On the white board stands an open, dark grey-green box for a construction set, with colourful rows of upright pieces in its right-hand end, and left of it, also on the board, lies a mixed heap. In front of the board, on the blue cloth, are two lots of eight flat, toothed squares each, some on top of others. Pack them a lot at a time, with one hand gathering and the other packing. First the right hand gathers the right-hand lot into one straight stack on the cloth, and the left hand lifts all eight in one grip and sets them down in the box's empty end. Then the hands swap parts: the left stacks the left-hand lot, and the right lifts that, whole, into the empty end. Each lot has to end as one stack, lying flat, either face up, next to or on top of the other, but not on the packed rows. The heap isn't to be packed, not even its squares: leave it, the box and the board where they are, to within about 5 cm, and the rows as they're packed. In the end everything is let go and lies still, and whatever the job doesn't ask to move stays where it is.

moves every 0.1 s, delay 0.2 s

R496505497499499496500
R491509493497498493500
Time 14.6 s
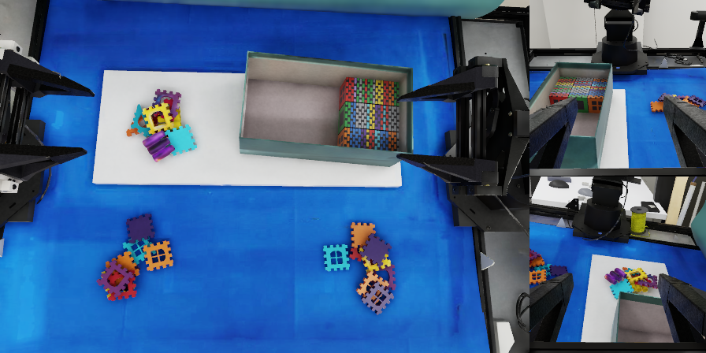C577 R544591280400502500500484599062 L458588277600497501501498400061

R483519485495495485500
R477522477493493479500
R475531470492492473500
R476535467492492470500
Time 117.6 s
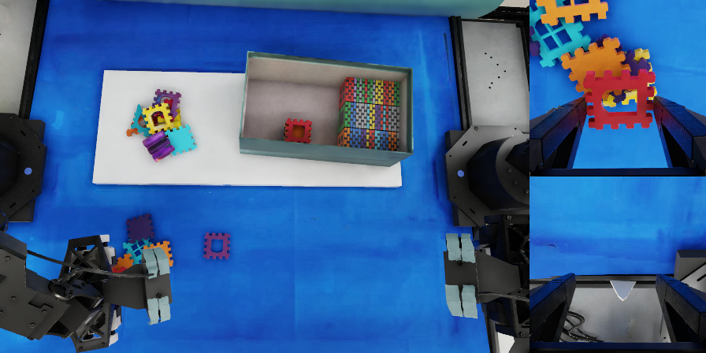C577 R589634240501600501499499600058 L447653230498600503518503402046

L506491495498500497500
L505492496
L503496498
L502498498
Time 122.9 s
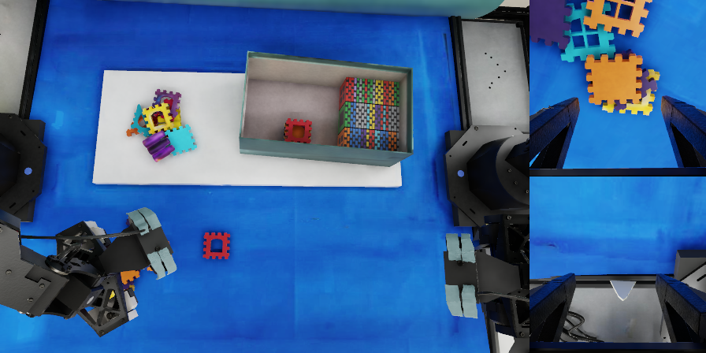C577 R589634240501600501499499600058 L450651234502600500550499414058

L498501501
hold
hold
hold
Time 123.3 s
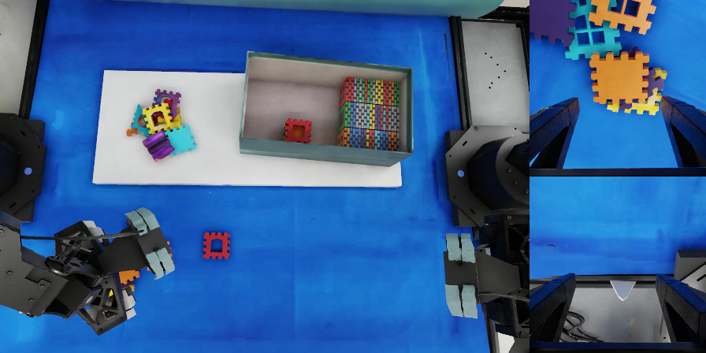C577 R589634240501600501499499600058 L449651235501600500550500414058

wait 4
L500514500
L499528500
L499526500
L500518500
L500508499
L499504500
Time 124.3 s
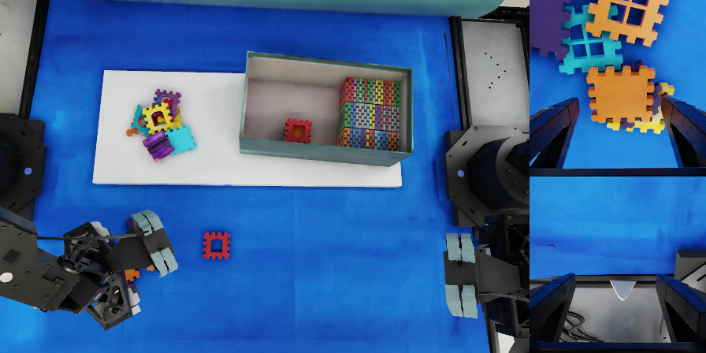C577 R589634240501600501499499600058 L448658235501600500550500414058

hold
hold
hold
L500501500500500501482
L500501500500500501482
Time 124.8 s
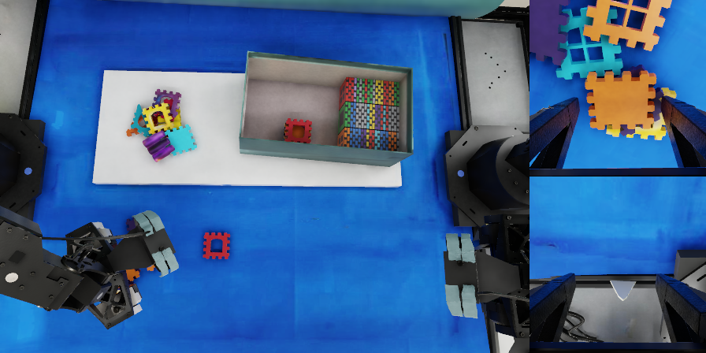C577 R589634240501600501499499600058 L448660235501600500550500414058

L500500500500499501489
L500500500500500500493
L501500499500500500493
L500500500500500500493
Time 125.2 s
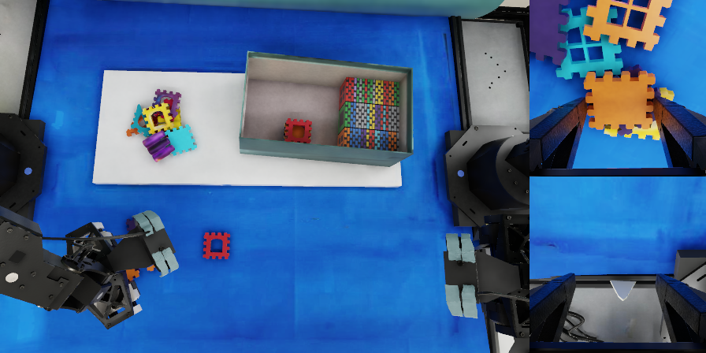C577 R589634240501600501499499600058 L448660235501600500550500414047

L501498500
L501497499
L501492499500500500504
L501488499500500500490
L503479499
L505471496498500498504
L506476496498500497500
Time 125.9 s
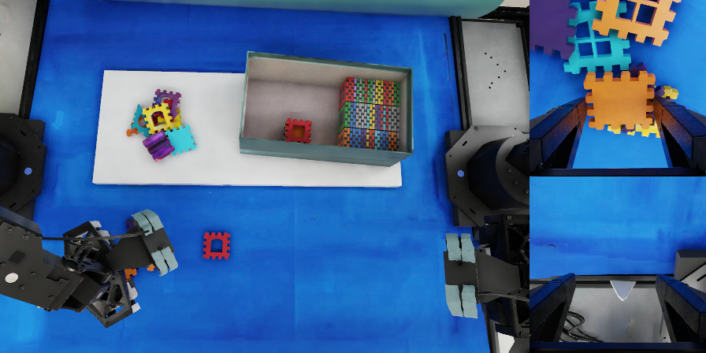C577 R589634240501600501499499600058 L447659236498600502551503414047

L506484496498500497500
L507490496498500497500
L507491496498500497500
L506492496498500497500
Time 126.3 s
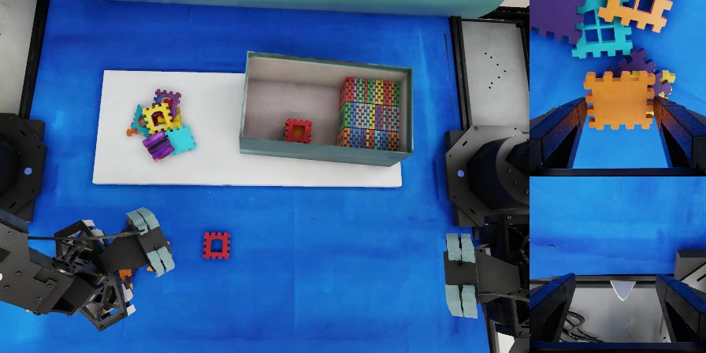C577 R589634240501600501499499600058 L447654235498600502551503414047

L506492496498500497500
L504495498
L503496498
hold
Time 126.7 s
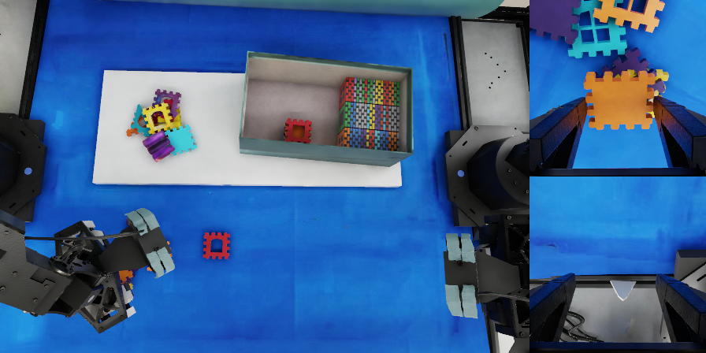C577 R589634240501600501499499600058 L448653235499600501551501414047

hold
L500500500500500500490
hold
L500500500500500500504
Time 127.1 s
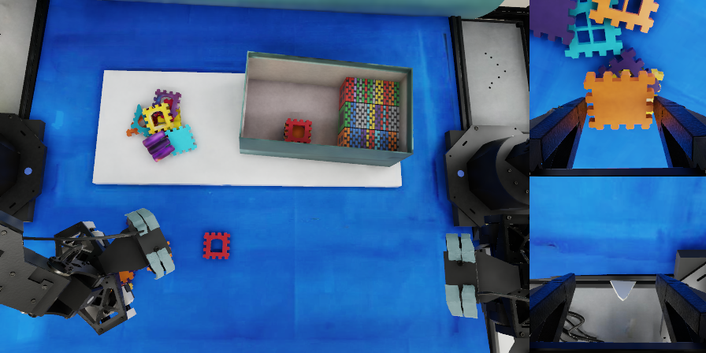C577 R589634240501600501499499600058 L448652234500600500551500414047

L511499503500504499500
L521499505499508499490
L538500511500513500490
L549503516500517501504
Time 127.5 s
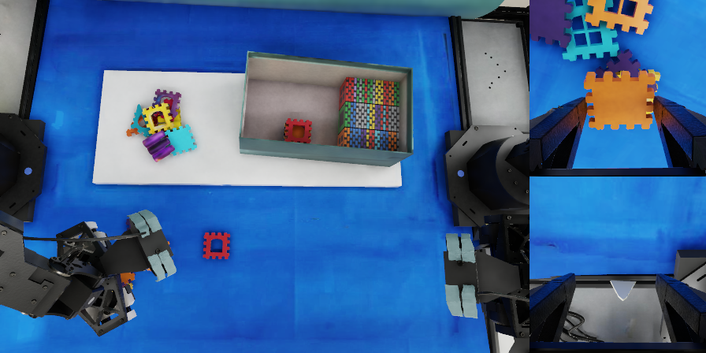C577 R589634240501600501499499600058 L451651234502600499546499411047

L558504519501519501500
L562504520500520500500
L562505519500521501500
L561506518500520501500
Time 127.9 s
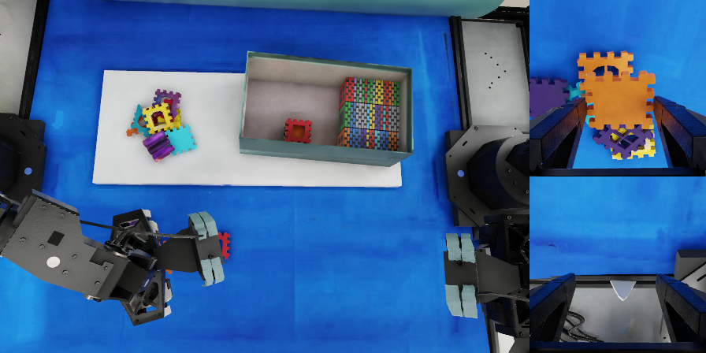C577 R589634240501600501499499600058 L468651239502600500525499403047

L545515513500514501500
L530523509500508500500
L514522504500504500490
L506518502
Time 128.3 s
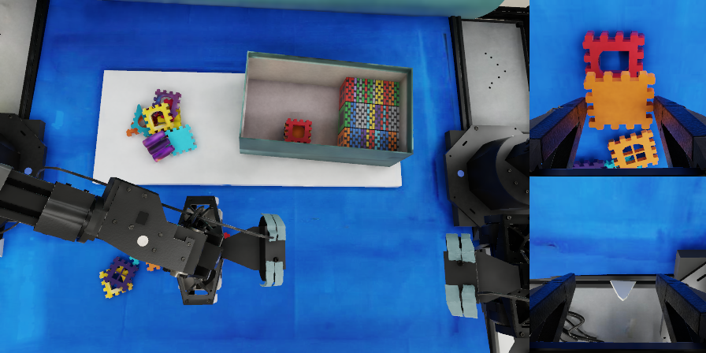C577 R589634240501600501499499600058 L486653245502600500503500400047

L503510502500500500504
L501506502
L501504502500500501490
L501503502
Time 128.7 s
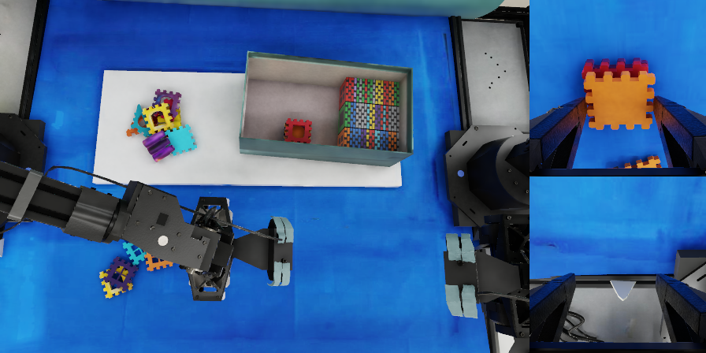C577 R589634240501600501499499600058 L488658245502600500500500400047

L501502502500500500504
L501502502
L500502502500499500490
L500501502
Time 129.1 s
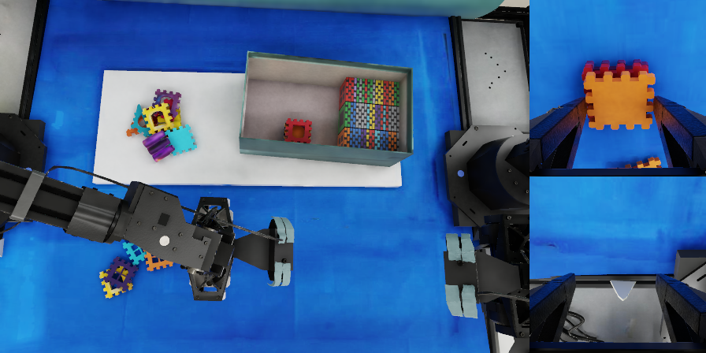C577 R589634240501600501499499600058 L489658245502600500500500400047

L499502501500500501504
hold
L499501500500500500490
hold
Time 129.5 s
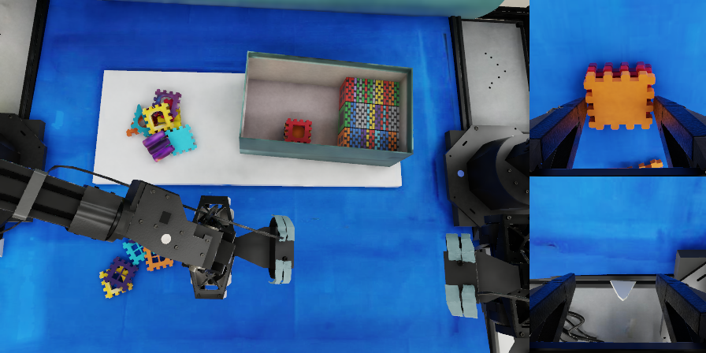C577 R589634240501600501499499600058 L489659246502600500500500400047

L500499500500500500504
hold
L500499500500500500490
L500499500500500500514
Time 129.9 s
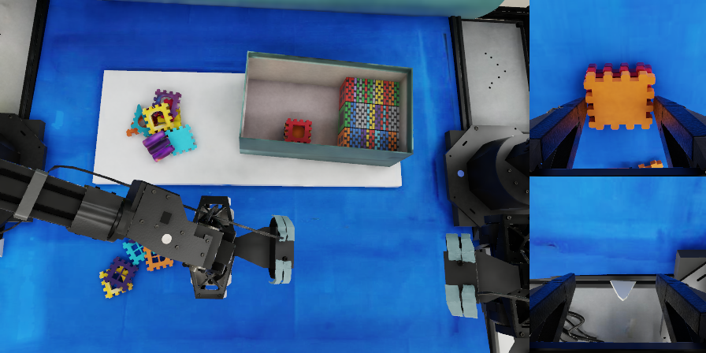C577 R589634240501600501499499600058 L489659246502600500500500400047

L499499500500500500513
L500487500500500500509
L500474500
L492465502499510498500
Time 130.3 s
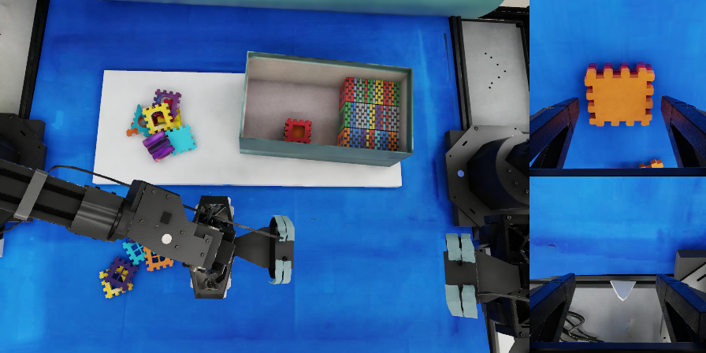C577 R589634240501600501499499600058 L488659246501600500500500400058

L485461503497520496500
L471474507497531496500
L460488510497537497500
L456497511497540496500
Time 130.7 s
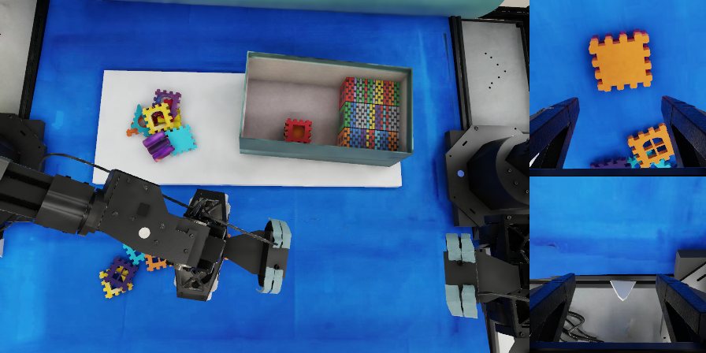C577 R589634240501600501499499600058 L485649247503600499483499402058

L455499512496541496500
L455499512497541495500
L454501512497541495500
L457503510498539494500
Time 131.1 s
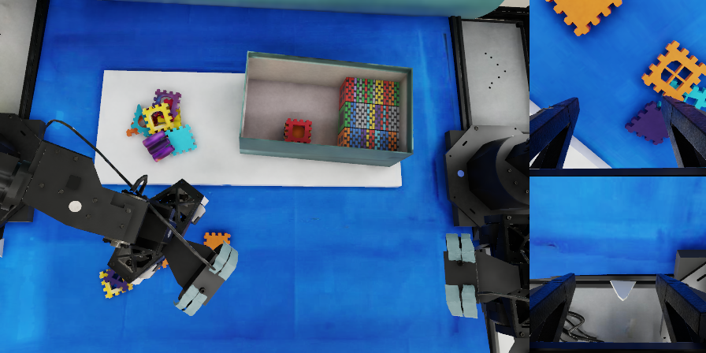C577 R589634240501600501499499600058 L468647251506600493430500429058

L458506510498536495500
L472516505498523497500
L484524502499511499500
L491520500500503501500
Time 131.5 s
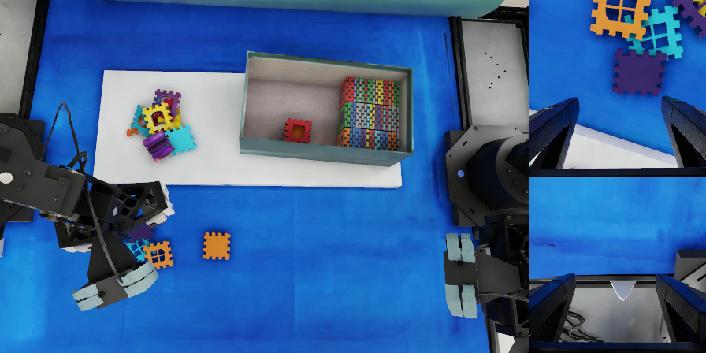C577 R589634240501600501499499600058 L456647253509599489407505464058

L494513500
L494509500
L494508499
L494508499
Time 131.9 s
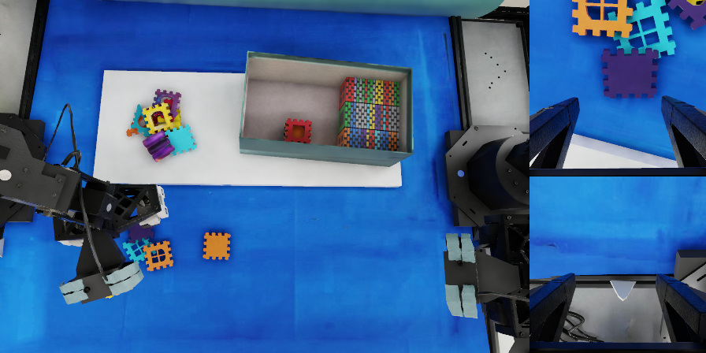C577 R589634240501600501499499600058 L455651254511599488405507469058

L494508499
L495505500
L497503500
hold
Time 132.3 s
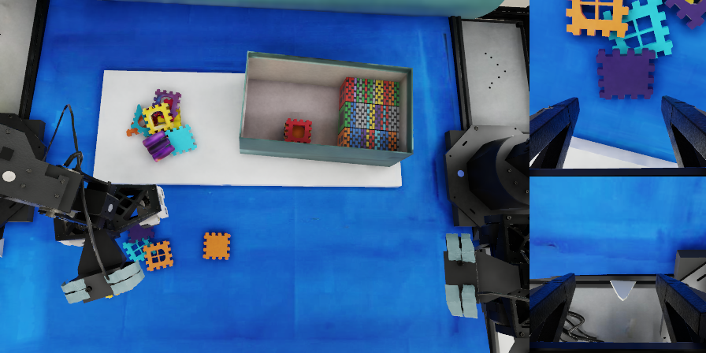C577 R589634240501600501499499600058 L454652254509599488405505469058

hold
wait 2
L500515497
L500529494499501500500
L500527494
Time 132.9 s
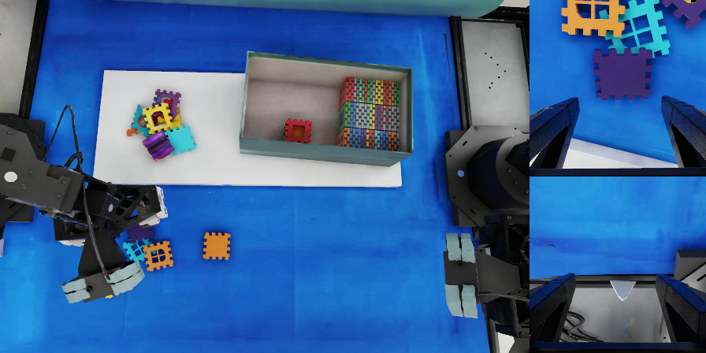C577 R589634240501600501499499600058 L453654254509599488405505469058

L500518497
L500508499
L499503499
hold
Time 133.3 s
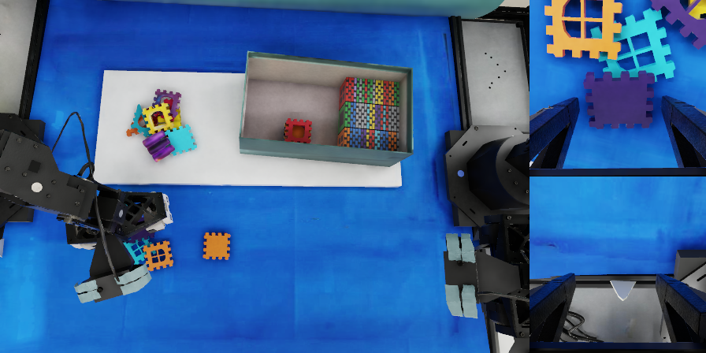C577 R589634240501600501499499600058 L454662252509599488405505470058

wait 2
L499502500
L499502500500500500493
L499502500500500500493
L499502500500500500484
L498501500500500500487
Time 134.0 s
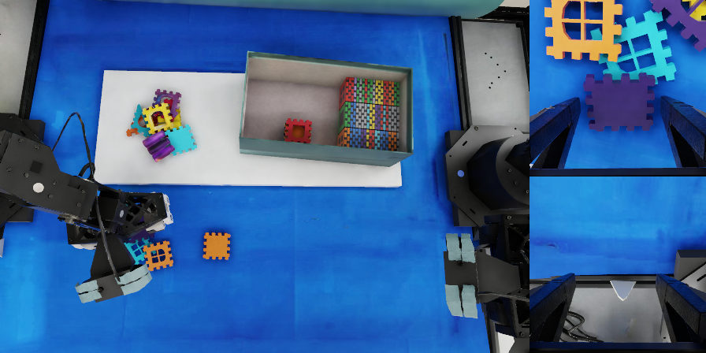C577 R589634240501600501499499600058 L454662252509599487405505470054

L499500500500500500492
L498501500500500500494
L498501501500500500494
L499501501500500500494
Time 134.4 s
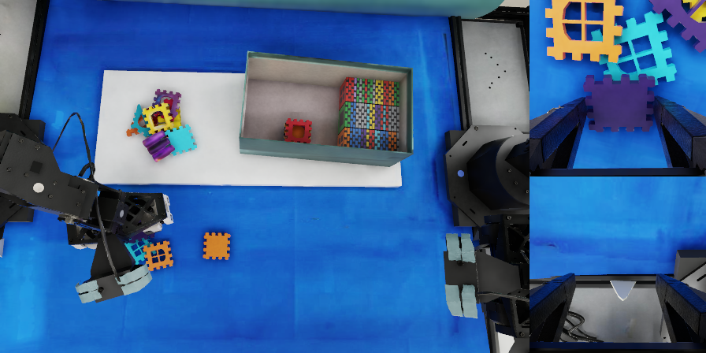C577 R589634240501600501499499600058 L454662252509599487405505470046

L499494501500500500504
L498488501
L498479502
L501473502
L504478501
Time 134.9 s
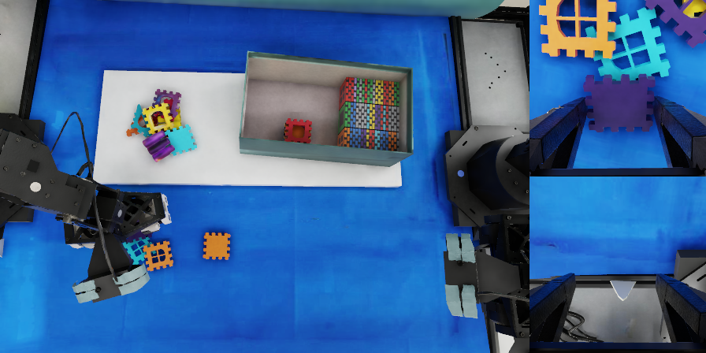C577 R589634240501600501499499600058 L452660252507599487404503471046

L506486499
L507491500
L507492499
L507493500
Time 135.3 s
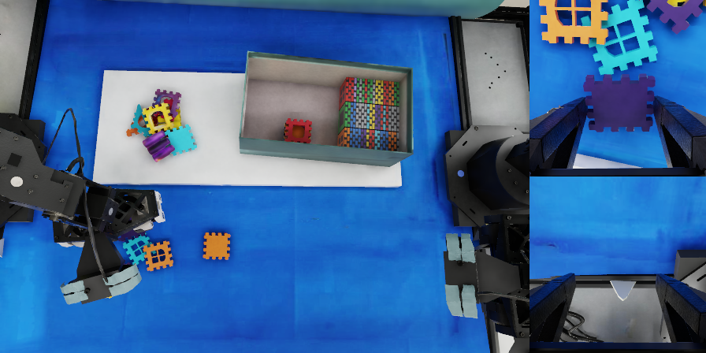C577 R589634240501600501499499600058 L451656253506599488404502471046

L507493499
L505495500
L504496500
L502498500
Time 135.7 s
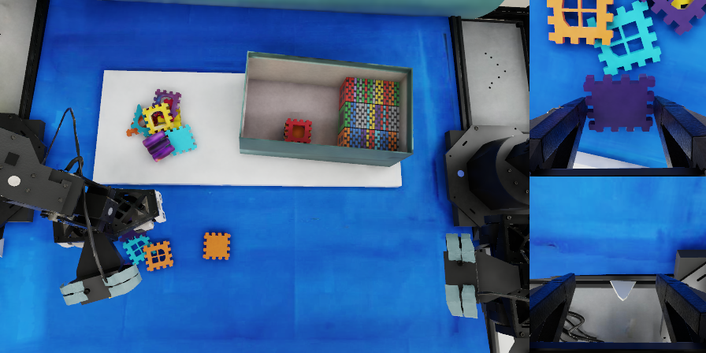C577 R589634240501600501499499600058 L452655252508599487404504471046

hold
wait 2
L507497499501493502500
L513493498502487503500
L524492495504476505500
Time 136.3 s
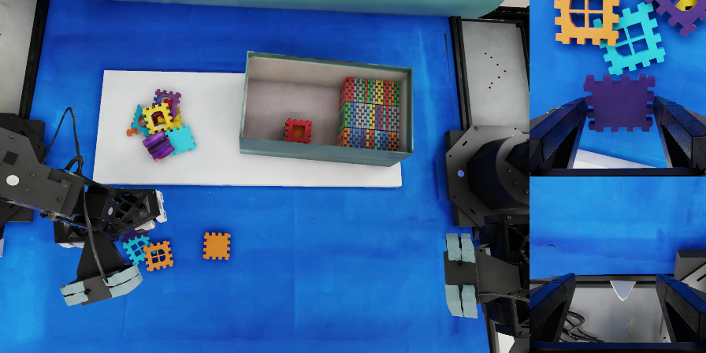C577 R589634240501600501499499600058 L453654252509599487405504469046

L532493493505469507500
L537496490505464507500
L540499489505461506500
L542502488504460505500
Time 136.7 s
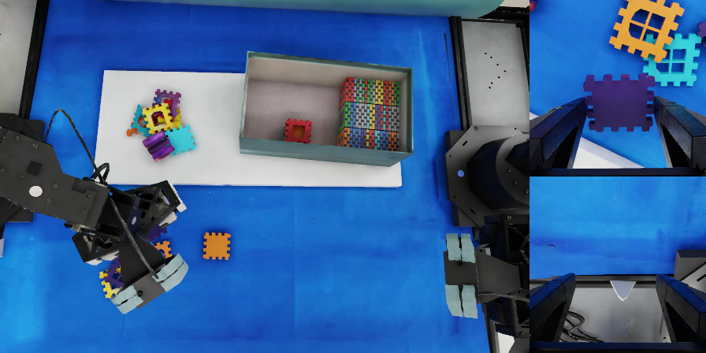C577 R589634240501600501499499600058 L463650252506600493422501438046

L542504488503460504500
L542504488502460502500
L542504489502461501500
L532511491501472501500
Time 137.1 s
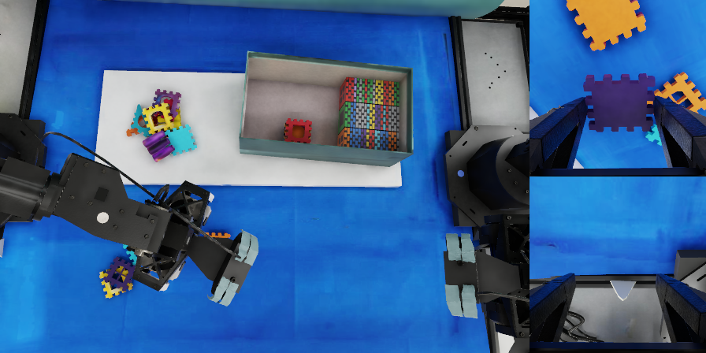C577 R589634240501600501499499600058 L478650249503600498466499406046

L521520493501482501500
L510519496501492500500
L505515498
L502508499
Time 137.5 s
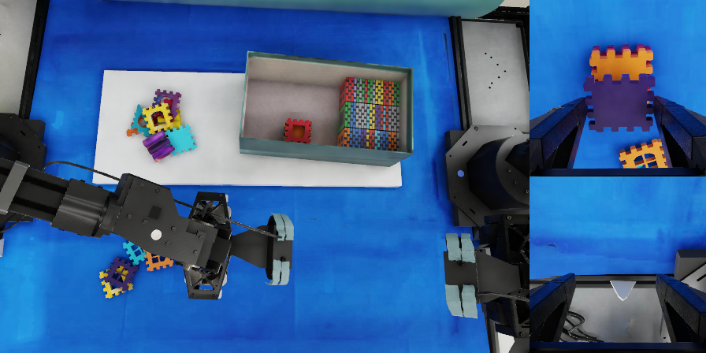C577 R589634240501600501499499600058 L488654246501600499499499400046

L501505499
L500503499
L500502499
hold
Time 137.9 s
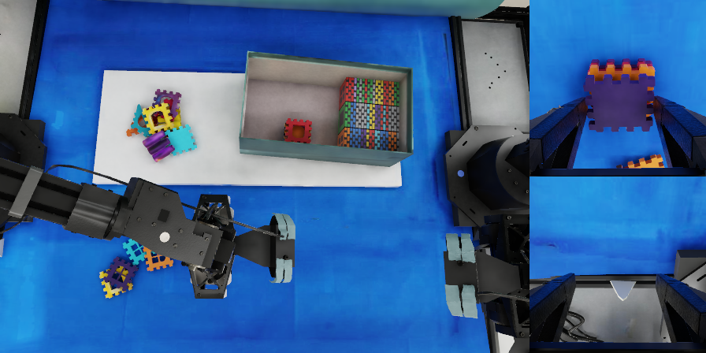C577 R589634240501600501499499600058 L489657246502600500501500400046

L499502499
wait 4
L500499499500500500514
L499499500500500500513
L499487499500500500509
L499475500
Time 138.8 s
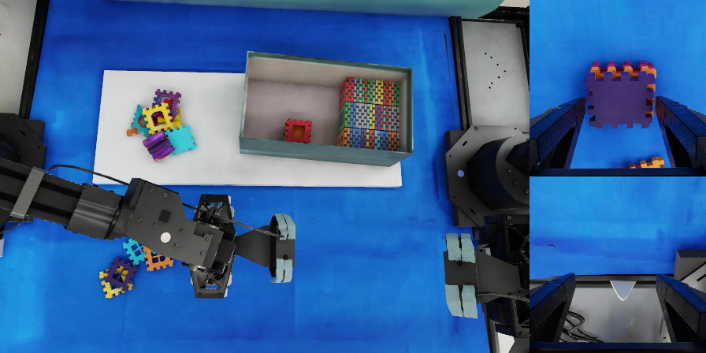C577 R589634240501600501499499600058 L489657246502600500501500400053

L481468495502494501500
L464463490505489501500
L443476484508485503500
L431489483510483504500
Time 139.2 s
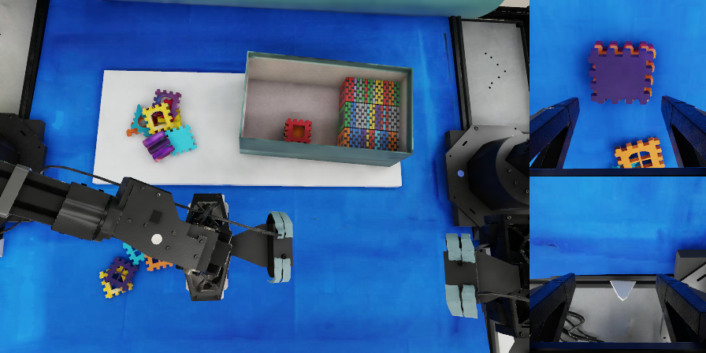C577 R589634240501600501499499600058 L485652246500600502506502400058

L447507491508488503500
L467520499505494502500
L485517505502497501500
L493509505
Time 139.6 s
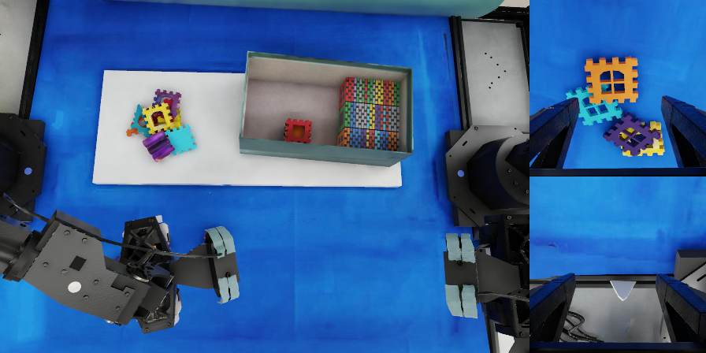C577 R589634240501600501499499600058 L466651239495599511524512404058

L496504504
L496503504
L496503504
L496503504
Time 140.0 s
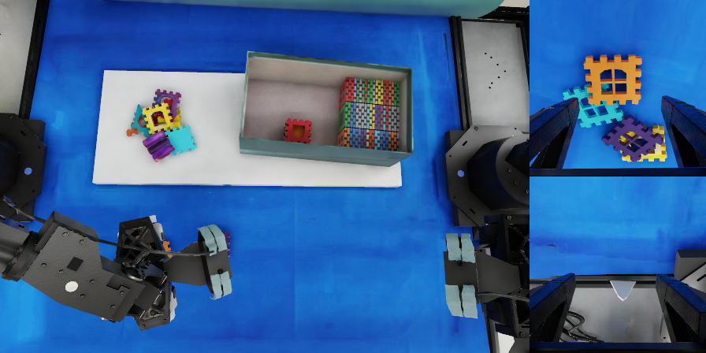C577 R589634240501600501499499600058 L465652239495599511525512404058

L497503503
L498501502
L499501502
hold
L498513503
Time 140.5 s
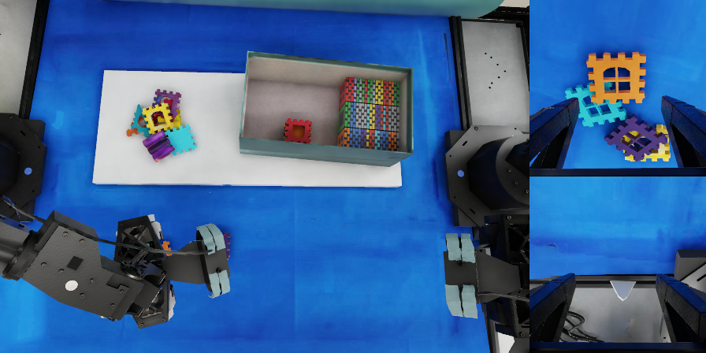C577 R589634240501600501499499600058 L464653240494599511525512404058

L497526505500500502500
L497526505
L498518504
L499509502
L500505501
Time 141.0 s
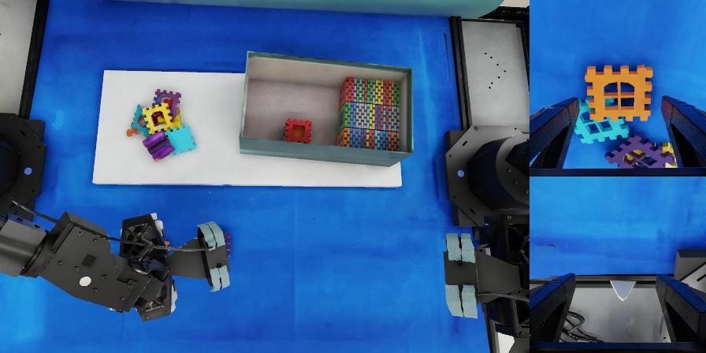C577 R589634240501600501499499600058 L463660241493599512525513404058

L500503502
hold
hold
hold
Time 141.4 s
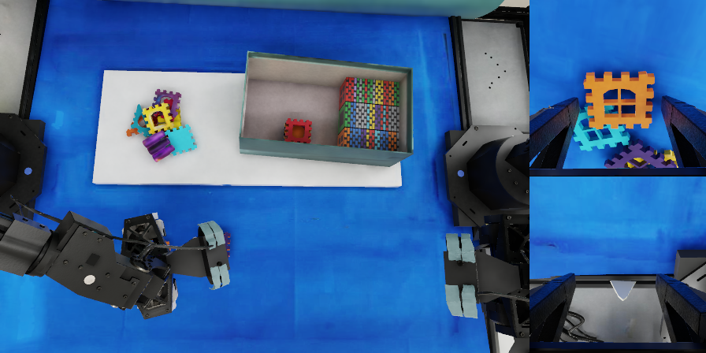C577 R589634240501600501499499600058 L463661241493599511525513404058

L500501500500500500493
L499501500500500500493
L499501500500500500484
L500500501501500500487
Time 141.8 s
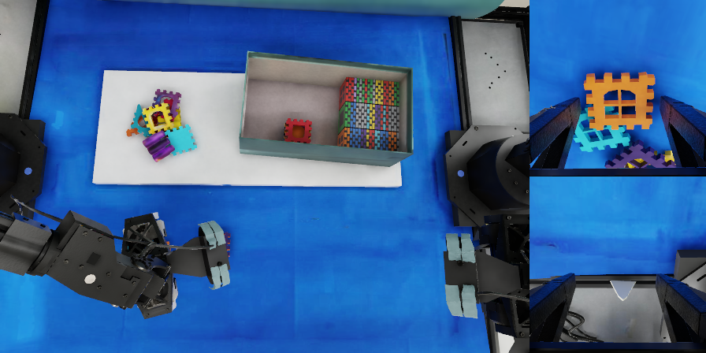C577 R589634240501600501499499600058 L463661241493599511525513404054

L500501501501500500493
L500500501501500500493
L500500500500500500493
hold
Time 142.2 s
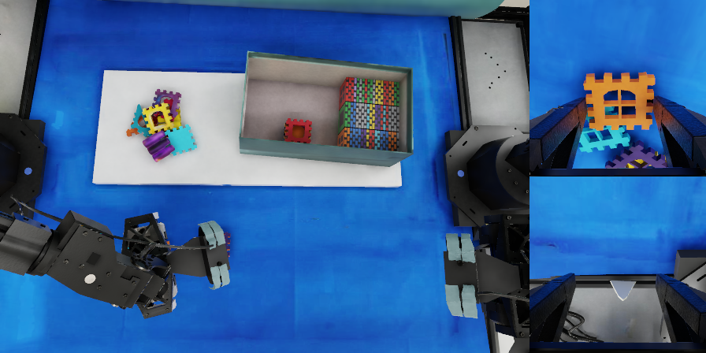C577 R589634240501600501499499600058 L463662241493599511525513404047

L500495500
L500487499
L501479498
L505470496
L507474494498500497490
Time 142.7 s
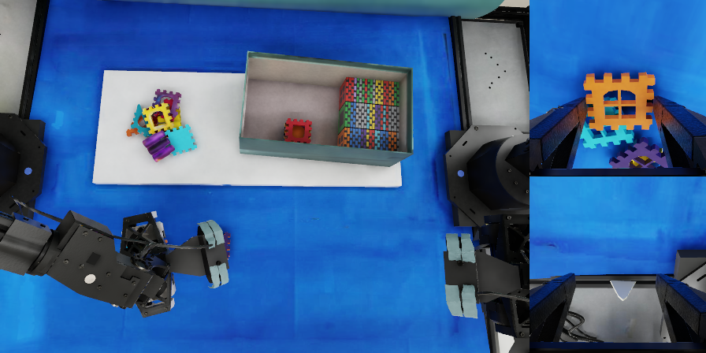C577 R589634240501600501499499600058 L462661242491599513524515404047

L508482493498500496490
L507489494498500497504
L507490494498501497500
L507490494498501497500
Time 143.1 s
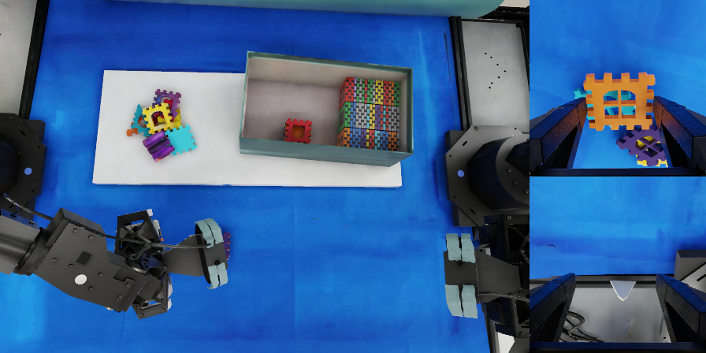C577 R589634240501600501499499600058 L461656242490599514525516404047

L507490493498501497500
L505493495498500497500
L503496497498500498490
L502497498499500499504
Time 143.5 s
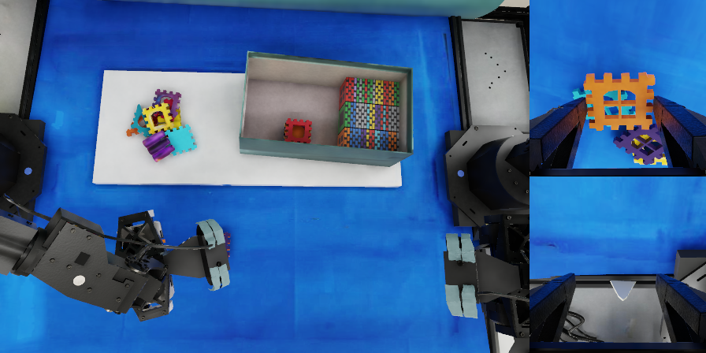C577 R589634240501600501499499600058 L463655242491599513525515404047

hold
hold
L500500499500500500490
hold
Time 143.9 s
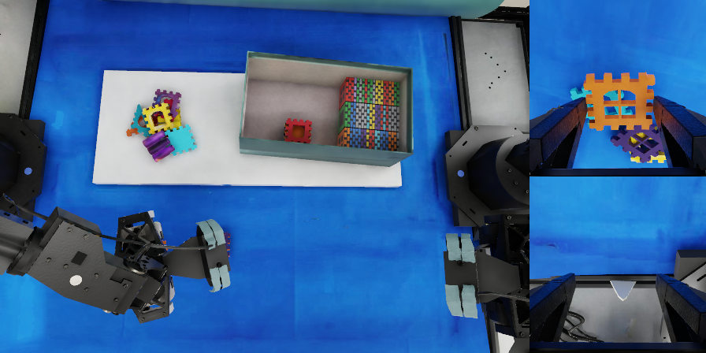C577 R589634240501600501499499600058 L463654241492599512525513404047

L507494501498502499504
L514487502496504498500
L530486505492508495500
L544488510490510493500
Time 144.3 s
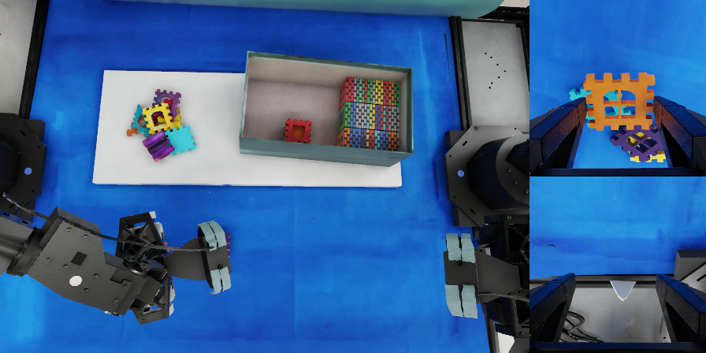C577 R589634240501600501499499600058 L465652240494599510521511403047

L554494514492512495500
L558501514494513497490
L542516511497509499504
L527526508499505500500
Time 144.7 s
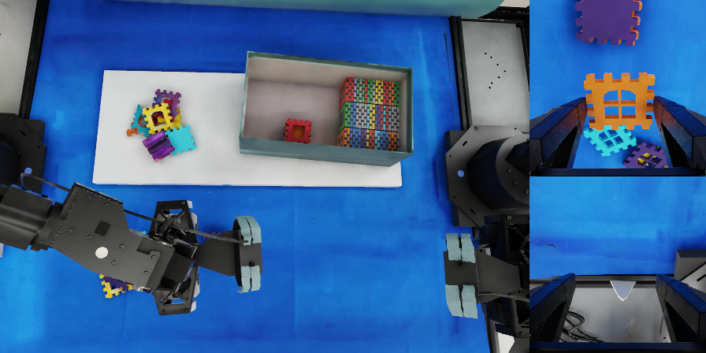C577 R589634240501600501499499600058 L479648243502600502507501400047

L512525503
L506520502500501501490
L503513502
L502508502500499501504
